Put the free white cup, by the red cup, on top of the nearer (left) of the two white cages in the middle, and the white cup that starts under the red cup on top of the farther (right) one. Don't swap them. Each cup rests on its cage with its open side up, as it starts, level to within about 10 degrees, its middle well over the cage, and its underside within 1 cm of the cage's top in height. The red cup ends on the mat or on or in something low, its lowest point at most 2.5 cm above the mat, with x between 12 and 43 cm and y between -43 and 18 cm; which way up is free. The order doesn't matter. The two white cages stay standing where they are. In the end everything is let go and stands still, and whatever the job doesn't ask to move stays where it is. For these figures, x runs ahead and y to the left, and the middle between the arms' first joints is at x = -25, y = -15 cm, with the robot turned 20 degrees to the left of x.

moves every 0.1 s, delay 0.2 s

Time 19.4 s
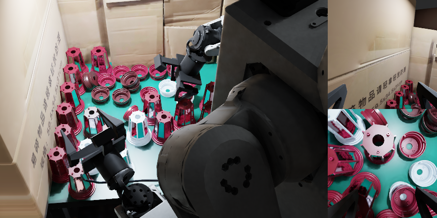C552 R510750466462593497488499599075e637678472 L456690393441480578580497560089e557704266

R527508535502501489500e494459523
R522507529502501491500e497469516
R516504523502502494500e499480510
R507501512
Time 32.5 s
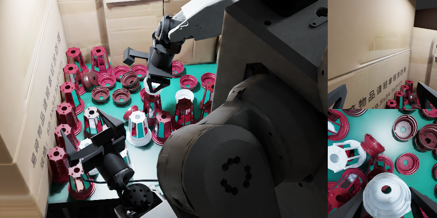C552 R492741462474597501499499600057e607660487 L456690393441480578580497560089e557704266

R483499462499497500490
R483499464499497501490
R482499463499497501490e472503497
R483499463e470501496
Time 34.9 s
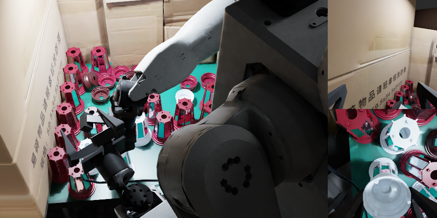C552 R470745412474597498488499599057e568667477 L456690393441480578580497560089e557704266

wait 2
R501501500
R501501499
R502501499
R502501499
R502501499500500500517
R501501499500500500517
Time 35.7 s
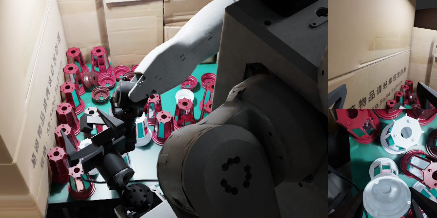C552 R470745412474597498488499599057e568668477 L456690393441480578580497560089e557704266

R501500499500500500512
hold
hold
hold
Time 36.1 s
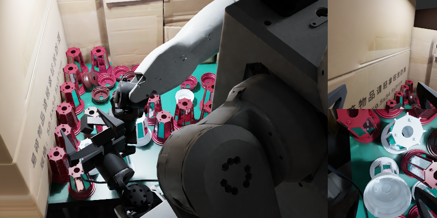C552 R470746411474597497488499599073e568667477 L456690393441480578580497560089e557704266

hold
R502491502499498500500
R503482505499496500500
R510482515499490501500
R512484527500486503500
R519494536500484502500
R523501538500483501500
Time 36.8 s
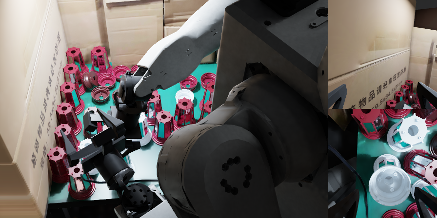C552 R473741412474596492476502597073e571663480 L456690393441480578580497560089e557704266

R523502538500482501500
R521499539500482502500e534484513
R520499539499482502500e538495509
R524503538499481502500
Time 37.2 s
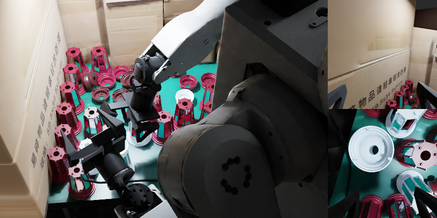C552 R482742424476596484452503588073e582654487 L456690393441480578580497560089e557704266

R527507538499481501500e537498505
R527506540499481501500e535498504
R522504539499483502500
R523504536499483501500
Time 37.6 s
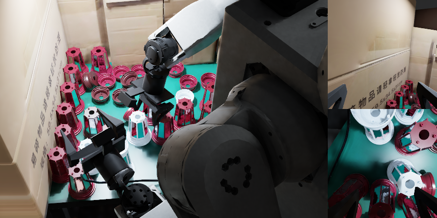C552 R490742436479595475429503570073e594652489 L456690393441480578580497560089e557704266

R522503534499483501500e523499501
R519502534499483502500e522502499
R520504534498483502500
R524507533498483501500
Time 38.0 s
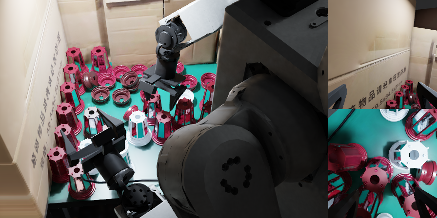C552 R499743448485593467412503548073e604651490 L456690393441480578580497560089e557704266

R523507533499483501500e518509496
R520505534499483502500e518516494
R520510532498482502500
R529521528498482499500
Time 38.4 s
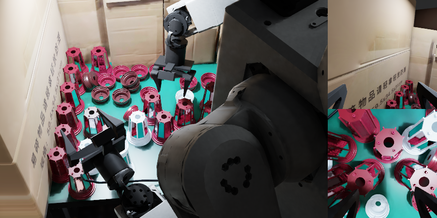C552 R507745461492592462403501523073e610651490 L456690393441480578580497560089e557704266

R521521524499484500500e507521492
R511516521499487501500e506527490
R510518514498488501500e504527490
R512519504499494499500
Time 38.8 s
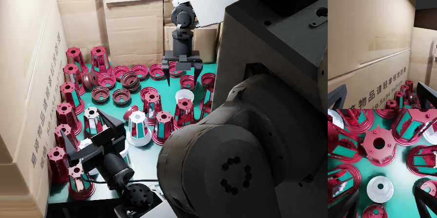C552 R515750472501592460400500498073e614656488 L456690393441480578580497560089e557704266

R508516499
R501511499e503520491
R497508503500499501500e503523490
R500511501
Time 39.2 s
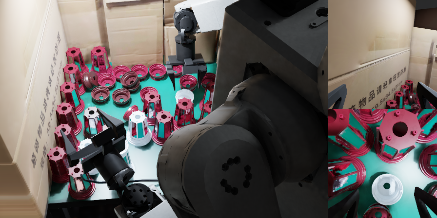C552 R519757474505591458401501490073e615663486 L456690393441480578580497560089e557704266

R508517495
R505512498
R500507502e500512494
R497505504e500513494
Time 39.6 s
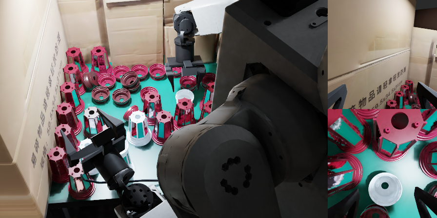C552 R519760474504591458401500489073e615669483 L456690393441480578580497560089e557704266

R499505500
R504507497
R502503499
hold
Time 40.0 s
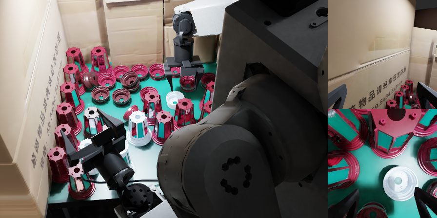C552 R518762475504591459401499489073e615672481 L456690393441480578580497560089e557704266

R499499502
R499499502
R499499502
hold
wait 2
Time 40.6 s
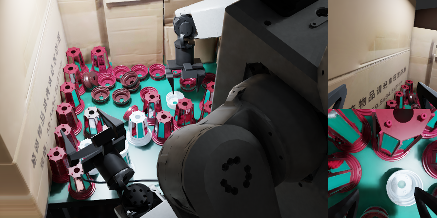C552 R519763475504591458401500489073e615673481 L456690393441480578580497560089e557704266

hold
R492505499
R484510499
R486509497
R489509495
R493511497
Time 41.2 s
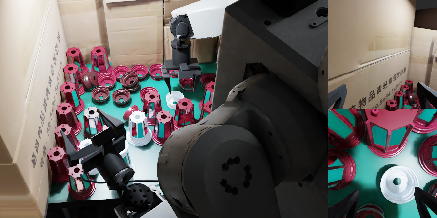C552 R515765476505591459401500489073e612674481 L456689393441480578580497560089e557704266

R494512499
R496509497
R498508495e497509495
R499509495e498509494
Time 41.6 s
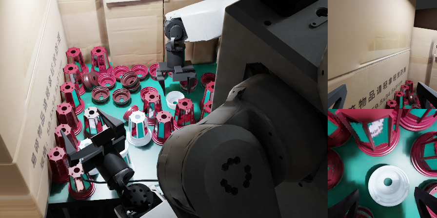C552 R512767476504591459401500489073e608676480 L456689393441480578580497560089e557704266

R501511495
R502510496
R501509496
R500506497499499500472
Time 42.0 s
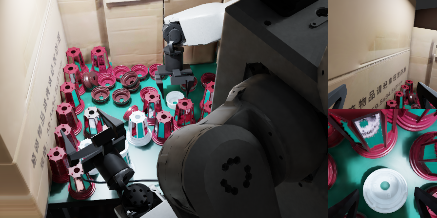C552 R511770475504591459401500489073e607678478 L456689393441480578580497560089e557704266

R501504498499499500472
R501502498500500500486
R501502499500501500489
R502502499500500500489
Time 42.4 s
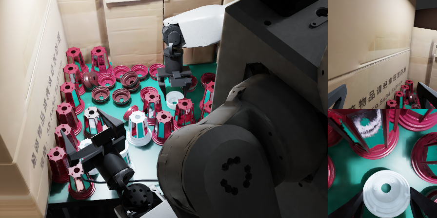C552 R511771474505591459401500488057e606679478 L456689393441480578580497560089e557704266

R501502498500500500489
R501502498
R501502499
R501502499
R501501499
R501501498
R501501499
hold
R501501499
hold
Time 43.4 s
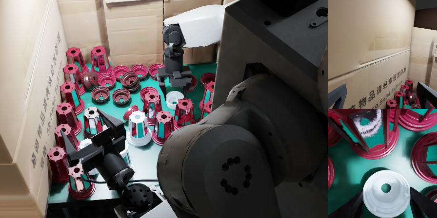C552 R511771474504591459401499488057e606679478 L456689393441480578580497560089e557704266

R501490499
R501479499
R499462500
R497451505
R489441504
R485438500
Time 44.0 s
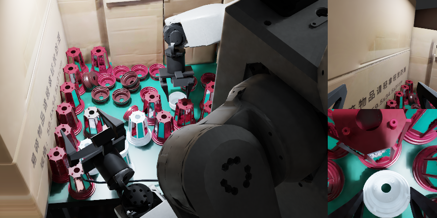C552 R513765471506590458401501487057e609677479 L456689393441480578580497560089e557704266

R482448490
R478458483
R474471478
R471481474
